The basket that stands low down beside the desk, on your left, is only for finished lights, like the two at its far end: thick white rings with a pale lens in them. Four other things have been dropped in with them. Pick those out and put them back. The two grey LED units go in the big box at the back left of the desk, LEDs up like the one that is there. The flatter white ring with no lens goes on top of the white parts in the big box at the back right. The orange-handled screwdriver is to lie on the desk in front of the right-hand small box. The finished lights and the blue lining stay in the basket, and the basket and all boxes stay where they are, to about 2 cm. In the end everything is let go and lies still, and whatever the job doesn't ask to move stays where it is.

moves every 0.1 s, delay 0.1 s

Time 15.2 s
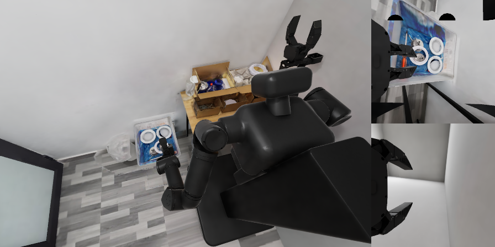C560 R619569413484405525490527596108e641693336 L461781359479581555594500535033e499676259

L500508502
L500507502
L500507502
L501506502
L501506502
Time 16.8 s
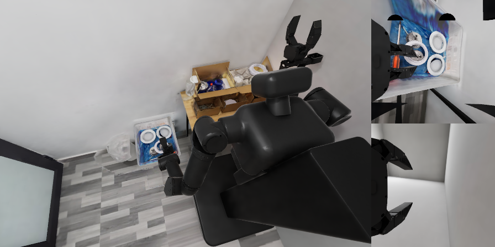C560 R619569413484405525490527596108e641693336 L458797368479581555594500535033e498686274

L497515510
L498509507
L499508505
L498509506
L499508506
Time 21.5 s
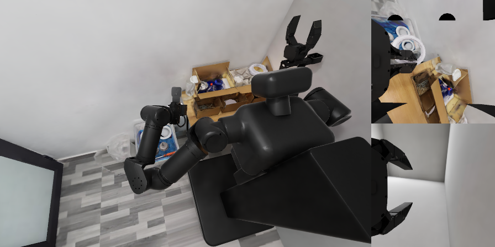C560 R619569413484405525490527596108e641693336 L498685387511578561599499485009e459653280

L530456516501514501492
L531455518502513501492
L534457519502513501492
L536460520501514500492
L538464521501514500492
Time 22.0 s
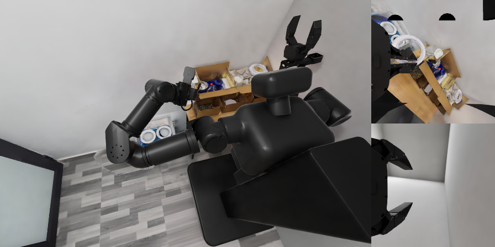C560 R619569413484405525490527596108e641693336 L517664395526578557591499459009e447624299

L540466522501513501492
L535474520501510501492
L529481519501507501492
L529486516500507500492
L520489511500505500492
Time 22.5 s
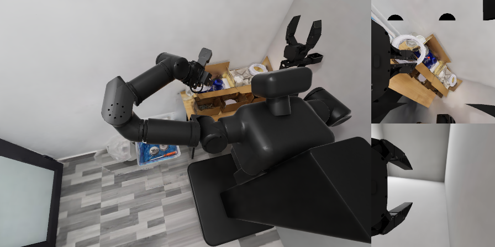C560 R619569413484405525490527596108e641693336 L535653404536578552582500443009e450598315

L519492512500504500492
L527492515500505499492
L532491517500506500492
L521493512500503500492
L521496513500503500492
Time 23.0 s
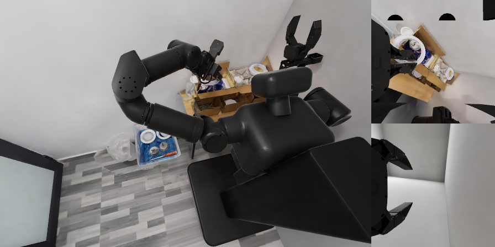C560 R619569413484405525490527596108e641693336 L547649410539578549577500437009e458586327

L527498517500504500492
L532497519500504500492
L521497513
L522500513500502500492
L528503517500503500492
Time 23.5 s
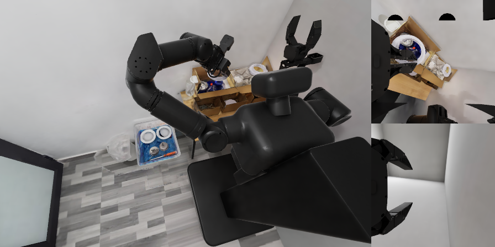C560 R619569413484405525490527596108e641693336 L559649417541579546574501433009e467580338

L533504518499504500492
L521502513
L521502514
L527504517500502500492
L532506518
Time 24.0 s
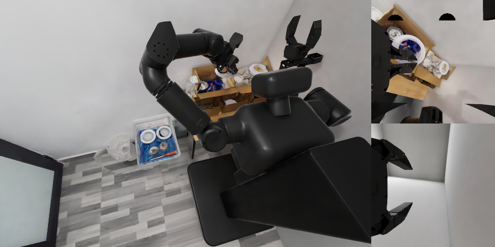C560 R619569413484405525490527596108e641693336 L573652425543580543571501429009e478578349

L521503513
L521504513499501500492
L527505518499502500492
L533506518
L521503513500501500492
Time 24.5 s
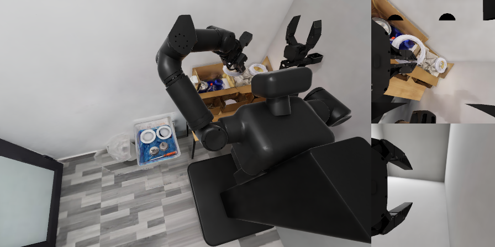C560 R619569413484405525490527596108e641693336 L586656432543580541569500427009e490578360

L521503513500502500492
L527505517e523513520
L532508518499502500492e527517522
L522505513
L520508513
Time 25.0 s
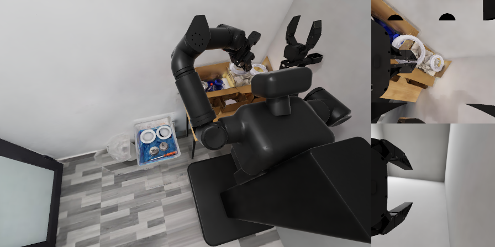C560 R619569413484405525490527596108e641693336 L597659439544581539566500425009e502583369

L522514515500501499492
L523517513
L517513513e514521513
L513511509e509521512
L511510506
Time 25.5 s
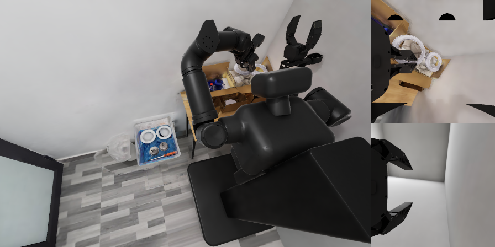C560 R619569413484405525490527596108e641693336 L606667445544581539566500425009e510590374

L509508504
L507506504
L505505504e502514506
L504505504e500516506
L505503502
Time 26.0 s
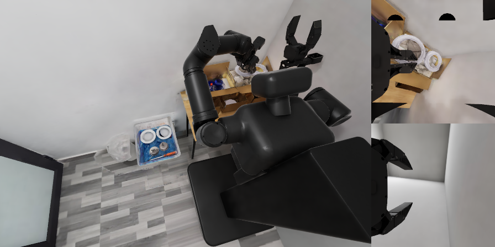C560 R619569413484405525490527596108e641693336 L609671447544581538566500424009e513595377

L504502503
L504502503
L504502503
L502501502e501510503
L501500502e499509503
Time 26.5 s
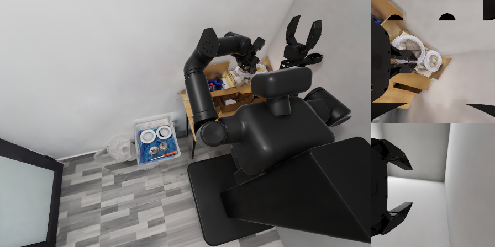C560 R619569413484405525490527596108e641693336 L610673447544581539566501424009e513598378

L502498501
L501497502
L500498502
L500498501
L500498501
L500498501
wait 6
L500506500
L500511500
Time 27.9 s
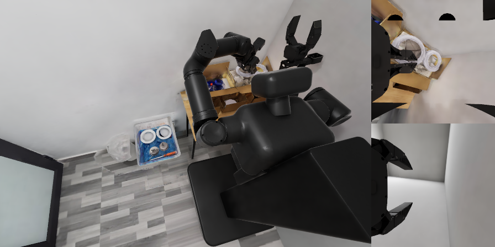C560 R619569413484405525490527596108e641693336 L611672448545581539566500425009e513601379

L500514500
L500512500
L500509499
L501508499e498513503
L500508499e498515503
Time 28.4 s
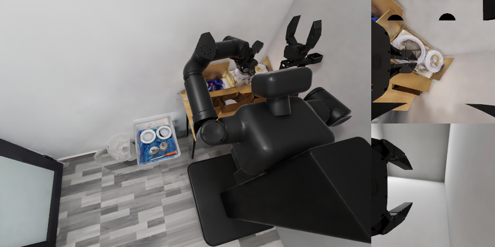C560 R619569413484405525490527596108e641693336 L610678448544581539566501425009e513604379

L502506499
L501505500
L500504500
L500503500500501501515
L500502499500501501515
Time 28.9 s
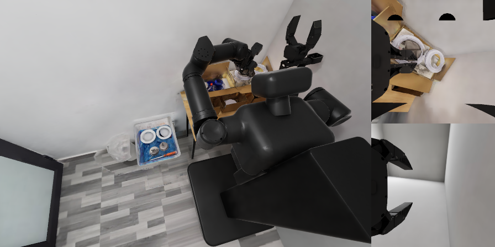C560 R619569413484405525490527596108e641693336 L610679448545581538566500424010e512607380

L500502499500500500513e499506501
L501501500500500500505e499506501
L501501499
hold
hold
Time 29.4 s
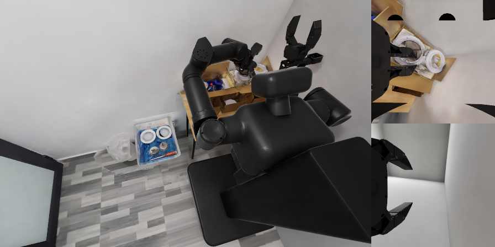C560 R619569413484405525490527596108e641693336 L610680448544581538566500425022e511607380

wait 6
L497483498
L493466496
L483452490502501499500
L474452482502502499500
L471467480501500500500
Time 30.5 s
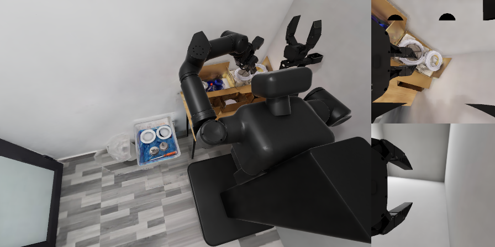C560 R619569413484405525490527596108e641693336 L604665443546581537564499423022e505602377

L472480480
L472488479501499500500e466499487
L481491487e476501491
L481498485500497499500
L473503482499494500500
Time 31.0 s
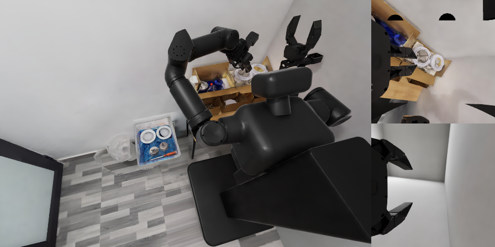C560 R619569413484405525490527596108e641693336 L591659435544580540567500426022e489599371

L468503481499493500500
L480502486500496500500
L479503487500496501500
L473505484499493501500
L468506482499492501500
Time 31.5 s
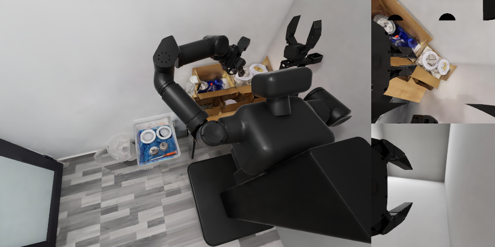C560 R619569413484405525490527596108e641693336 L578660427539581544575500434022e477601364

L478504486499495500500
L478504487500495500500
L472505484500493501500
L469506481499493501500
L479503487499495500500
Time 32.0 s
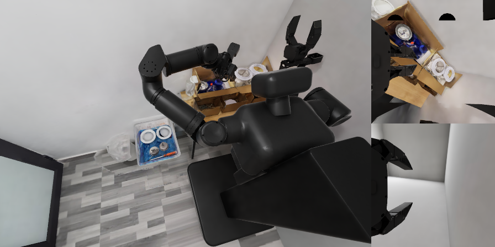C560 R619569413484405525490527596108e641693336 L564663420533582547582500443022e466603354

L478504487500495500500
L472506484500493500500
L469507481499492501500
L479505486499495501500
L480505487499495500500
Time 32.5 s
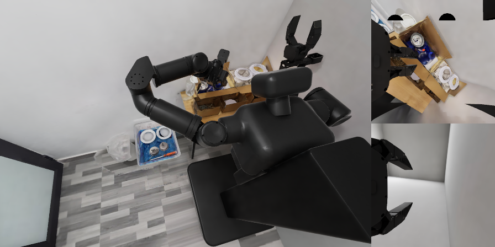C560 R619569413484405525490527596108e641693336 L551666413527582550588500452022e457607343

L473508484499492500500
L469510482499491500500
L480507486499494500500
L480508486499494500500
L474511483499492500500
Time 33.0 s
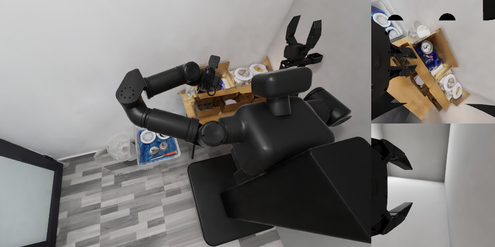C560 R619569413484405525490527596108e641693336 L539669406521583552593499464022e451611331

L471514481498491500500
L481511486498494500500
L481512487499493500500
L475515485499491500500
L473518481498490500500
